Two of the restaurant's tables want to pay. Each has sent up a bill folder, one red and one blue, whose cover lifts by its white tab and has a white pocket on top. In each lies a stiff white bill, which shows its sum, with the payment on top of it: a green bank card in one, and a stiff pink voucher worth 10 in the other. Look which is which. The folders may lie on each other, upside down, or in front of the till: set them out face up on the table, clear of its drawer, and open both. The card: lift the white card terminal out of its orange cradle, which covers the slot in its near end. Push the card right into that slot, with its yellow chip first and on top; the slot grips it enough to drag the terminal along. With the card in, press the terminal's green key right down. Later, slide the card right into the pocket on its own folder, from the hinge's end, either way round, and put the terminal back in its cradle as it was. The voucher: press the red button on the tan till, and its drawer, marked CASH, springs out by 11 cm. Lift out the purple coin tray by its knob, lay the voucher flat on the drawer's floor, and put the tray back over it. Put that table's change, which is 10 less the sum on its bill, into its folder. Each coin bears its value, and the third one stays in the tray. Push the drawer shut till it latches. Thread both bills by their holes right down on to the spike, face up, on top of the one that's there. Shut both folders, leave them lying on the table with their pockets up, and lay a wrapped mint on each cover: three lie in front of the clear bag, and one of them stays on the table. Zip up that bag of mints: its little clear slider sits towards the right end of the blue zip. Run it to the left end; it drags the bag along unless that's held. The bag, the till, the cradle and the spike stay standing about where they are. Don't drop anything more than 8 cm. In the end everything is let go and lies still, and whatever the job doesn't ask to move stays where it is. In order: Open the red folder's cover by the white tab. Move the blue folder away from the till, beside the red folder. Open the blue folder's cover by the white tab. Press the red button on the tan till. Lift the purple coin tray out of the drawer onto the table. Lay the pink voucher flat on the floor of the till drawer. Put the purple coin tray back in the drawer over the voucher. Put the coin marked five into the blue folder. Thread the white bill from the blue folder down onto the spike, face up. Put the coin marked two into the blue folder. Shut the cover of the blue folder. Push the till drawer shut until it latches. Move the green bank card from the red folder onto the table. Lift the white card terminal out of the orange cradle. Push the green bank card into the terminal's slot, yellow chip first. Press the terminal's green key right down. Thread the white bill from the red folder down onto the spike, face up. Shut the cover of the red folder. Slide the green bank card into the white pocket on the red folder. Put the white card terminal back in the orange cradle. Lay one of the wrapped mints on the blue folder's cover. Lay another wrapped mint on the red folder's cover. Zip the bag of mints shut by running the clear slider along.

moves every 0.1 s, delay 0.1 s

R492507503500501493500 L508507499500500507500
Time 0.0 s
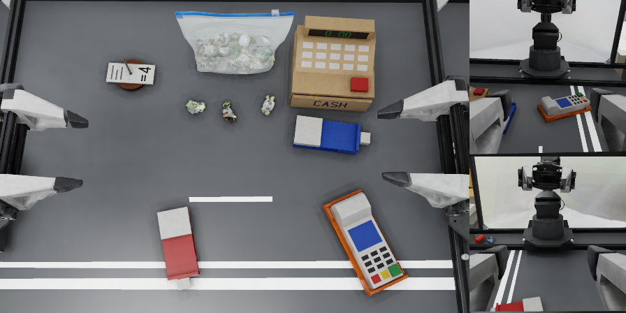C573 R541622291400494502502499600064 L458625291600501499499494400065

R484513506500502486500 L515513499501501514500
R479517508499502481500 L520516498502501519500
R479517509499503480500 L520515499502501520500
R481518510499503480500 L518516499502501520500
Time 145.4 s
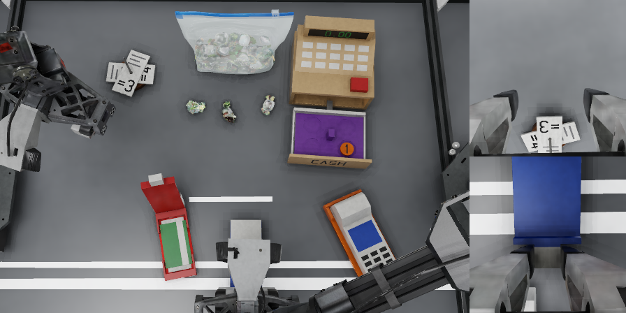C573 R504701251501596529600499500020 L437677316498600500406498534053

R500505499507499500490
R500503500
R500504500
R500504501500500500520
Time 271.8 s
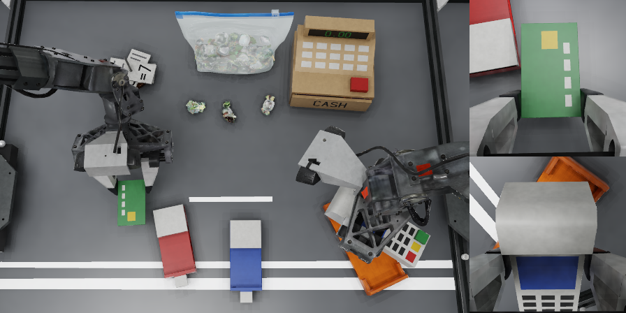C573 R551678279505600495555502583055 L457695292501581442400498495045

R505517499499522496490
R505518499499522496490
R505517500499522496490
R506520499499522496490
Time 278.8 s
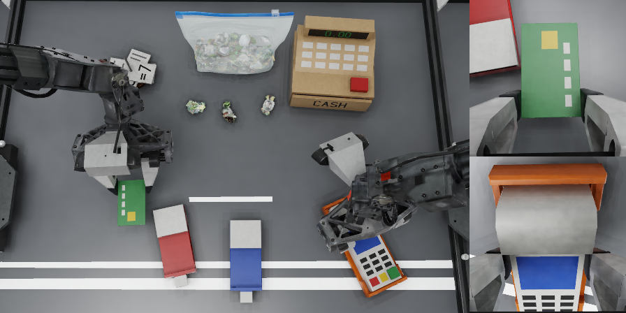C573 R553702276508598483591499541055 L457695292501581442400498495045

R502504501500500499510 L520506522499499500490
R504504501500500499509 L525507528
R504502500 L527510531
R503502500 L528513530
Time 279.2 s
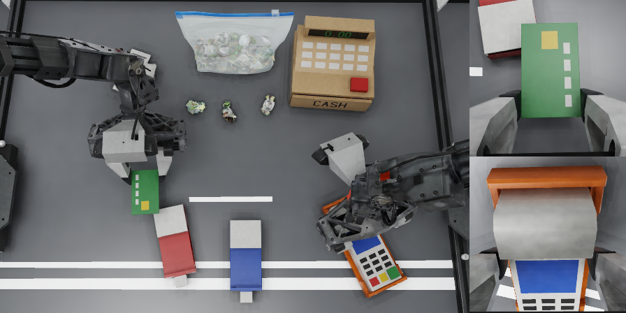C573 R553703276508598483592500540063 L463696298501581441400498495045

R503501500 L519510520
R503500500 L508512506
R501498500500499500500 L501516494
R500490500 L501512494
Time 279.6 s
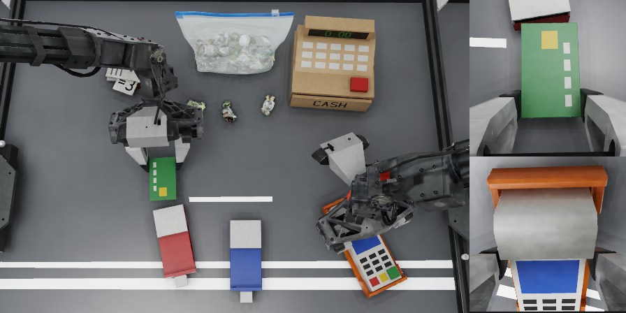C573 R553703276508598482592500540064 L469700303502581441400498494045

R499482500 L499507495
R497479500 L498503496
R496480500 L498502496
R496482500 L498502497
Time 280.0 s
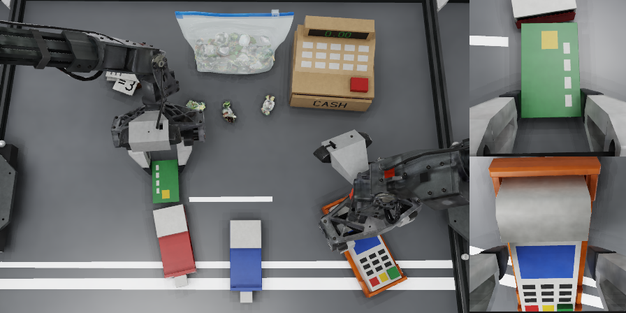C573 R553700276509598482592499540064 L470702303502581442400498494045

R496484500
R497486500 L500500499
R497487500
R497488500500499502500
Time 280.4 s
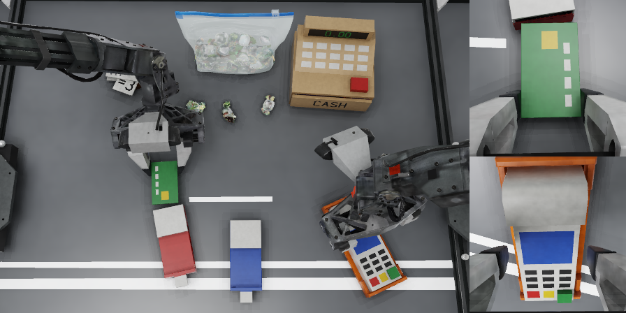C573 R553695276509598482592499540064 L469703302502581441400498494045

R496491500
R497494501
R498496501
R501498501501499500500
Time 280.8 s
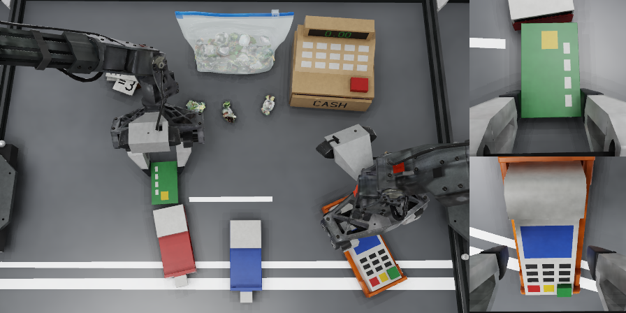C573 R553693276508598482591500540064 L469703302502581441400498494045

R501498501
R500498500
R500498500
hold
R500498499
R500498499
R500498500
R500498499
R501498500
R500498500
R500498500
R500498500
R500498500
R500498500 L501501497
R500498499 L502503495499501500490
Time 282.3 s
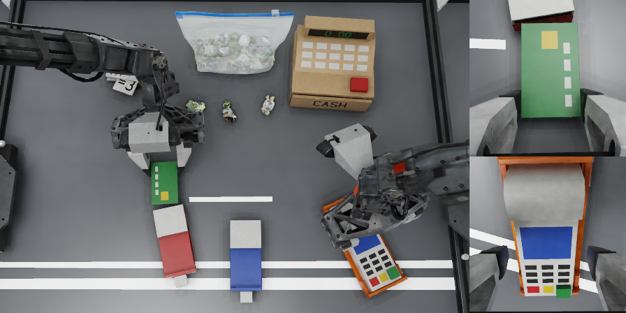C573 R553693276508598483591499541064 L469703302501581441400498494045

L501504492
L501504493
L501504494
L500505494
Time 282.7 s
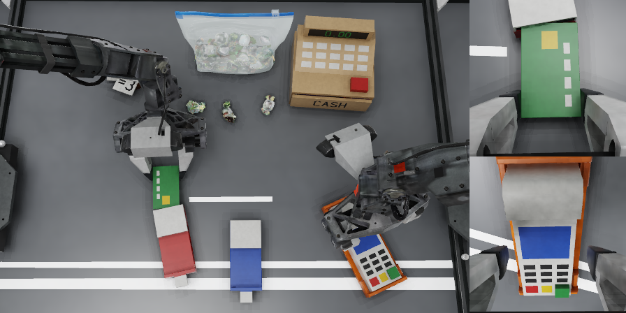C573 R553693277509598483591499541064 L470703300501580441400498495045

L503503496500499500490
L506502498500498500490
L502500495501495500490
L499499494501493500490
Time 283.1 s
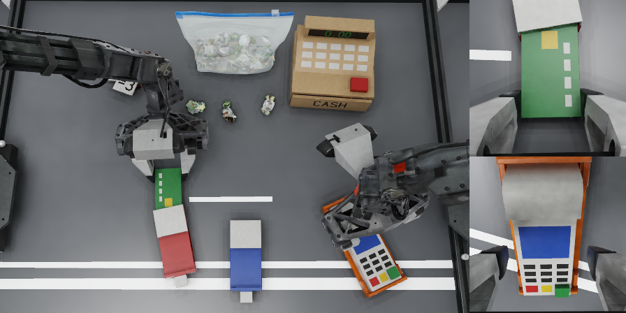C573 R553693277509598483591499541064 L471704299502580440400498494045

L496497493501492500490
L495498491500492500490
L495498491500491500490
L495498491500492500490
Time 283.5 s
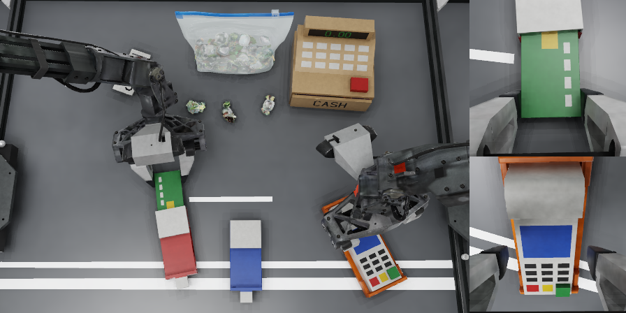C573 R553693276508598483591499541064 L471704297508581441401498485045

L496498495500495500490
L497498497
L497499498
L498500498
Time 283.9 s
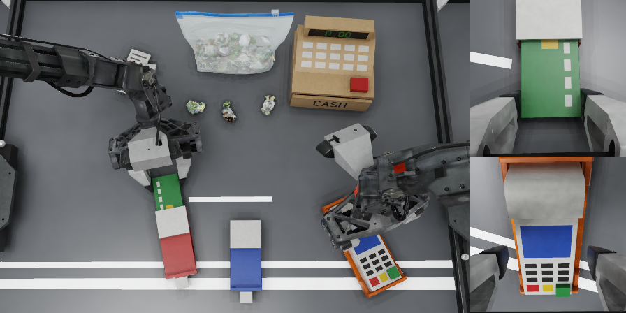C573 R553693276508598483591499541064 L470704296511580441402499480045

L498500499
L497500498
L497500498
L498500499
L497500499
L497500499
L498500499
L497500499
L498499499
L498500499
L498499499
L498500499
L497500499
L499499494
L500497488
L500497484
L499498484
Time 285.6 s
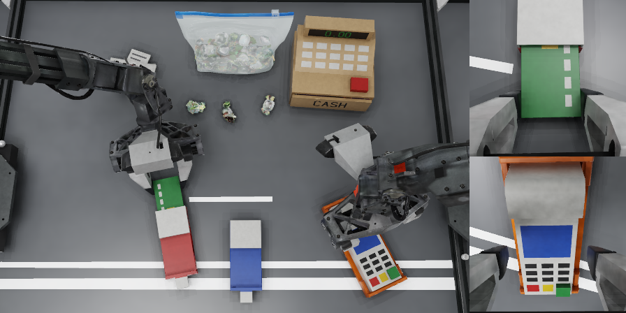C573 R553693276508598483591499541064 L471704294511580441402498480045

L499498489
L499498491
L500498491
L500498490
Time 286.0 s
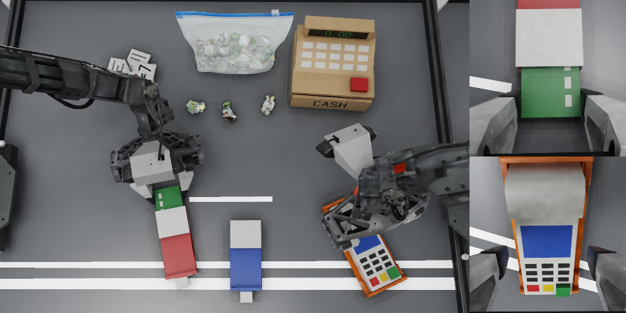C573 R553693276508598483591499541064 L472704290511580441402498480045

L499498491
L498498494
L498498497
L497499497
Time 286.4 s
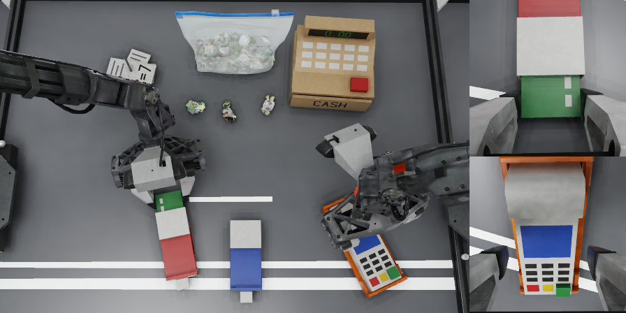C573 R553693276508598483591499541064 L472704288511580442402499480045

L497500498
L498500498
L498500498
L497500497
L497500498
L497500498
L497500498
L497500498
L497500498
L497500498
L497500498
L497500498
L497500498
L497500498
L497500498
R494487504502499502486 L497500498500500500515
R489474510504498503486 L497500498500500501515
R484465513505496505491 L498500499500500501513
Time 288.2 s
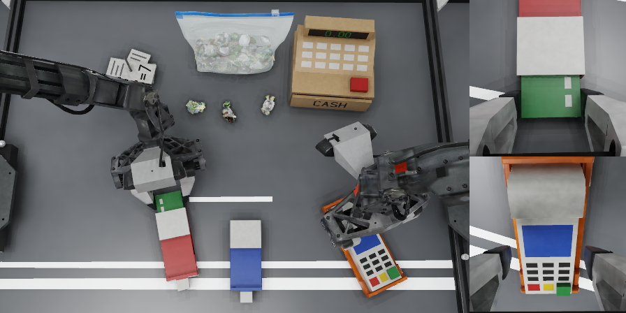C573 R552691277507598484591500542055 L472704288511580442402498479051

R478475520506496504500
R473487527506497503500
R469495532506497503500
R478498524504498502500
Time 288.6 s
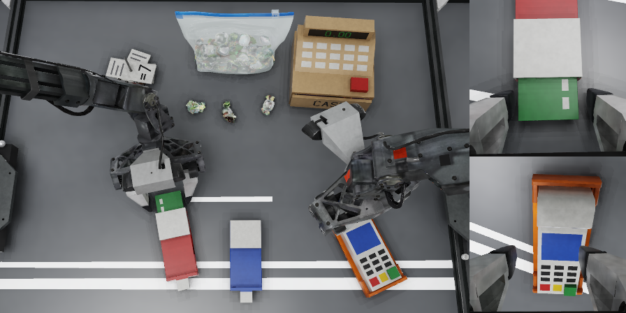C573 R544683284503600491589502546050 L472704288511580442402498480058

R477499524504498502500
R473499525505497502500
R469500530505498503500
R477499524504498503500
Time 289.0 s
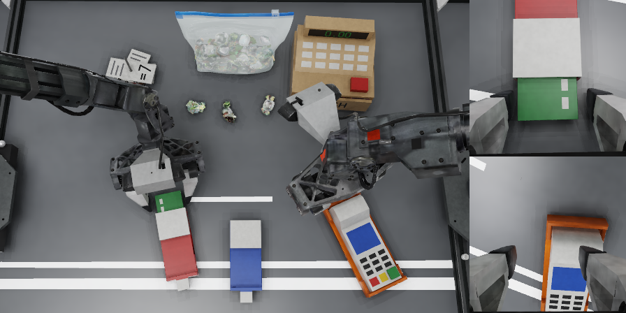C573 R537682291501600496587501548050 L472704288510581442402498480058

R477500524504498502500 L500489507500500499500
R473499526505497503500 L500479512501500498500
R468498531506497504500 L502473518
R476498525504498503500 L503479517
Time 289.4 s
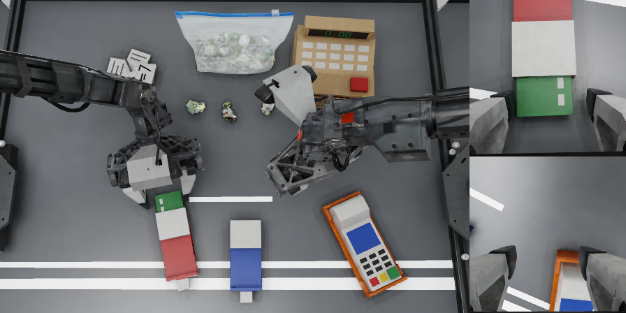C573 R528682300497600502586501551050 L471700289510581442402498481058

R476498525504498503500 L495481517
R473498527505498503500 L488481518
R468498531505497504500 L481479520500498500500
R476497524504498503500 L485485516
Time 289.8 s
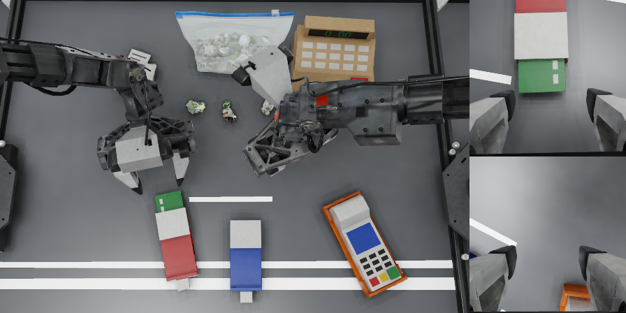C573 R519682308494600506584501554050 L468693294511581442402499480058

R476497525504498503500 L480487517
R473498527505497503500 L474487518
R469497531506497504500 L469484523
R477496525505498504500 L476489518
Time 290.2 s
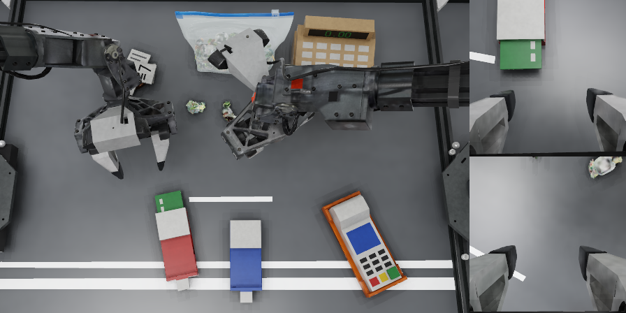C573 R512682315492599510583501556050 L462688299511581442402499479058

R477499525505498504500 L476489518
R474502526505497504500 L473487518
R471503529506497504500 L471485521
R477501525505498504500 L477489518
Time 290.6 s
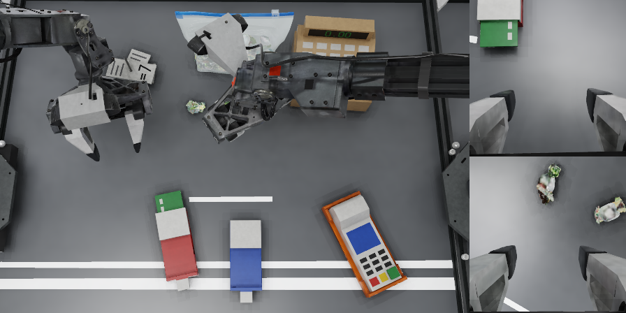C573 R504683323488598515581501558050 L453683305512581442402499479058

R486505515503498503500 L480491514
R493509509502499502500 L482492511
R496511506 L484493511499501501500
R498510504 L487495510
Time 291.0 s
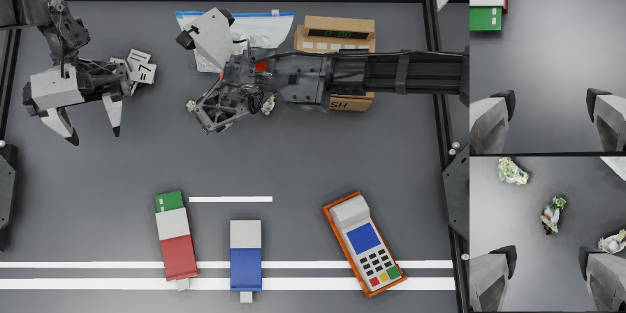C573 R498687329486597518580501560050 L445679310512581442402499479058

R499509504 L489496508
R501508504 L492496508
R502507504 L493497507
R502508504 L494497507
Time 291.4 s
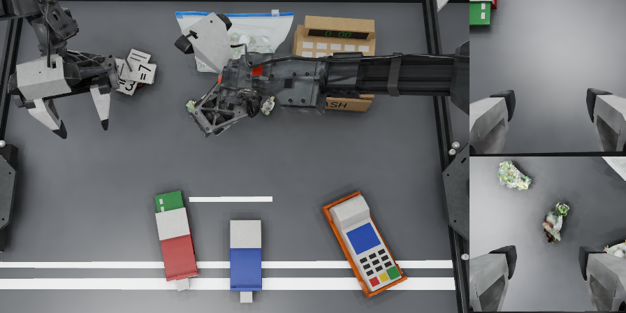C573 R497690329484597519579501561050 L441676313510581442402498479058

R501506503 L495497507
R502506503 L494498507
R502504503 L496499506
R502502503 L499500505
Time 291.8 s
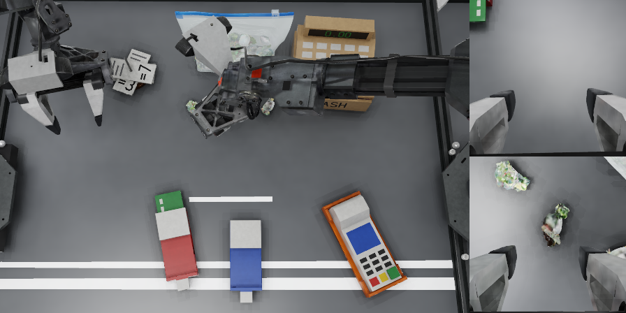C573 R497693330484597519579501561050 L438675314510581442402498479058

R502500503 L501500503
R501499503 L501500503
R502500503 L501501503
R502500502 L501501503
L501501503
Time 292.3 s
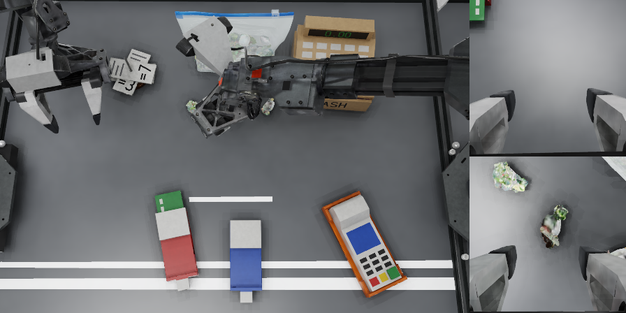C573 R497693330485597519580501561050 L438675314510581442402497479058

L501501503
L502501503
L501501504
L501501503
L501501503
L501501503
L501501503
L501501503
L501501503
L501501503
L501501503
L501501502
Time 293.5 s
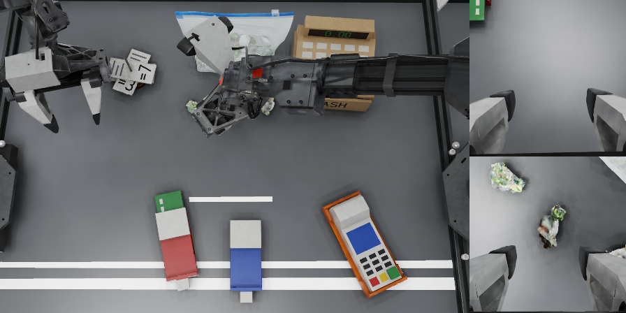C573 R498693330485597519580500560050 L438675314510581442402498479058

L501501502
L501501501
hold
hold
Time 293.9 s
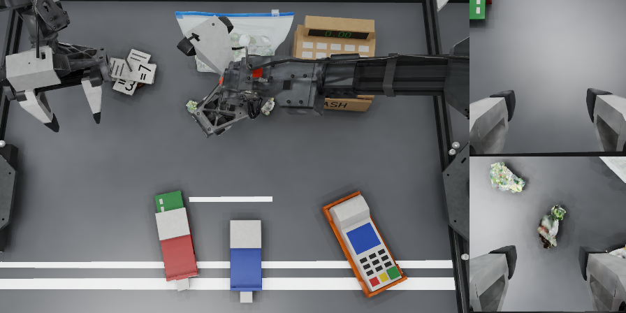C573 R498693330485597519580500560050 L438675315511581442402498479058

hold
R497508504501499500500
R494517510
R494524510
R495526510
R497524507
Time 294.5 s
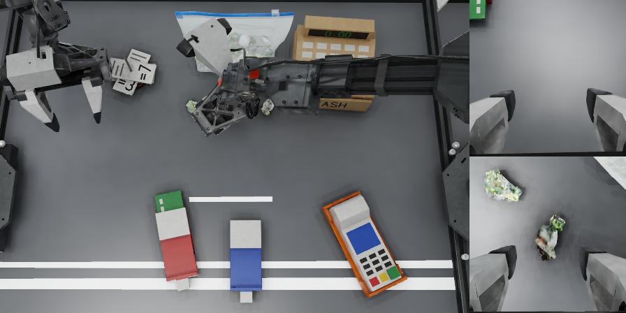C573 R497698332485597520580500560050 L438675315511581442402498479058

R500523502500499499500
R501517500
R501512499
R502509500
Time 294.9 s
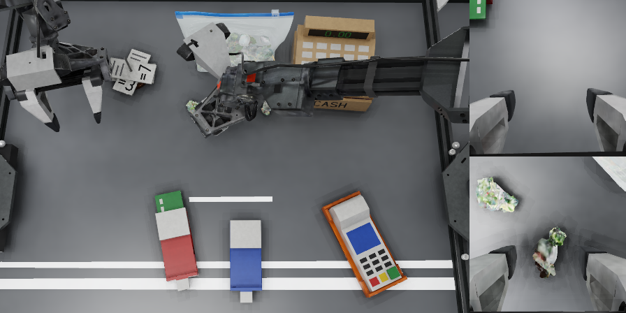C573 R496703333484597520579501561050 L438675315511580442402498479058

R501507501
R502507501500500498460
R502507501500500498460
R502507500500500498463
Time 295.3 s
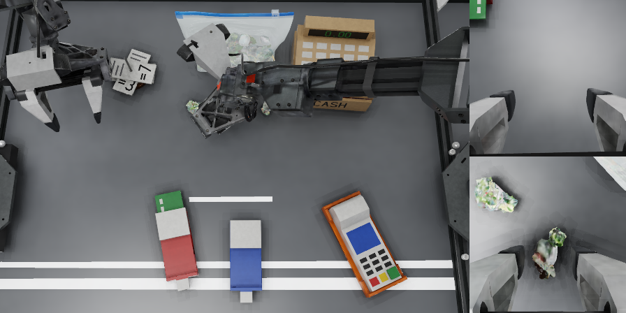C573 R496703333484597520579501561031 L438675315511580442402498479058

R502506500500500498475
R501506501500500499475
R502507501500500498475
R501506500
R502506500
R501507500
R501507499
R501506500
R501506499
R501506499
R501506499
R499491498500499500490
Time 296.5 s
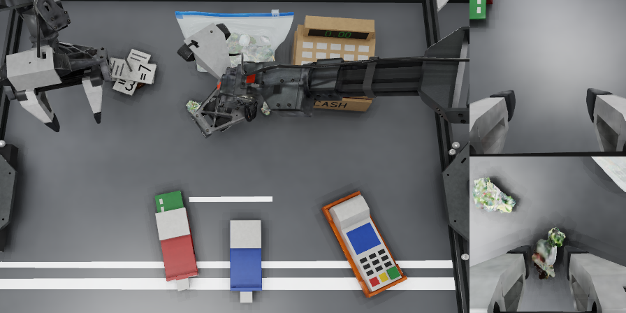C573 R496703334484597520580500560026 L438675315511580442402498479058

R497476497
R495463496500499502490
R495466482500502503490 L510503503505497502494
R498476468500506502490 L520506506508495505494
